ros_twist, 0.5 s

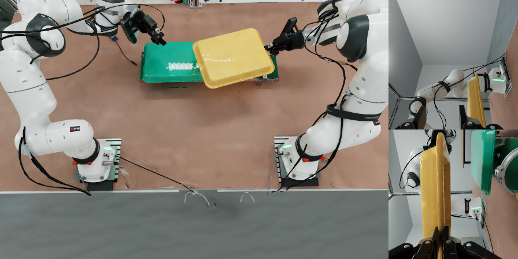R 442 -327 260, -26 97 2, -3 1 -100, 8. L 445 150 333, -73 -68 10, -7 -7 -100, 44. Camera -178 14 1068, 27 0 -96, -1 -100 -1

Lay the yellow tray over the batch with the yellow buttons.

right_twist: {linear: {x: 0.032, y: -0.117, z: -0.067}, angular: {x: 0.02, y: 0.01, z: -0.26}}
right_gripper: {position: 0.000}
left_twist: {linear: {x: 0.000, y: 0.000, z: 0.000}, angular: {x: 0.00, y: 0.00, z: 0.00}}
left_gripper: {position: 0.044}
